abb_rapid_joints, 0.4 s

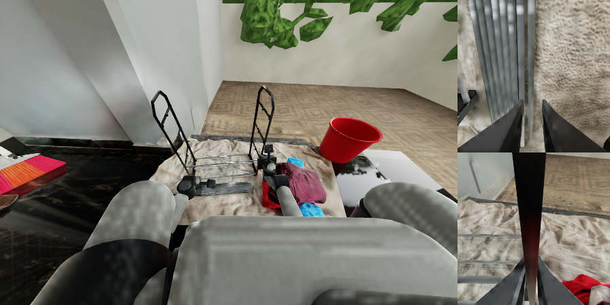R joints 20 6 -8 -112 -5 20 -3, 586 -126 206, 93 14 -33, 15 -99 1, 11. L joints 22 31 -6 -121 -71 20 -80, 415 242 80, 11 2 -99, -99 -11 -11, 19. Torso joints 41. Base. Camera 62 61 758, 70 1 -71, 2 -100 1
T_ROB_R: MoveAbsJ [19.9,5.6,-7.9,-111.6,-4.7,20.2,-3.4], vmax, fine, tool0;
T_ROB_R: g_MoveTo 10.8;
T_ROB_L: MoveAbsJ [22.1,31.4,-5.9,-120.7,-71.0,19.9,-80.3], vmax, fine, tool0;
T_ROB_L: g_MoveTo 19.2;
Set_torso [41.2];
Set_base [0.0,0.0,0.0];

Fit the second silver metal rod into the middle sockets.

T_ROB_R: g_MoveTo 0.0;
T_ROB_L: MoveAbsJ [20.1,31.7,-6.3,-114.4,-68.9,18.8,-76.9], vmax, fine, tool0;
T_ROB_L: g_MoveTo 20.1;
Set_base [-0.1,0.0,0.0];
